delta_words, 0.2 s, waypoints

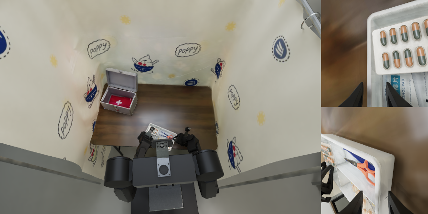R 107 1258 398, -69 69 23, 63 72 -29, 31. L -121 1260 442, -8 76 64, 83 41 -39, 29. Camera 1296, 0 88 48, 100 0 0

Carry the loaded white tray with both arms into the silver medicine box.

R right 0 tipaway 0 L left 2 tipaway 0 open 1
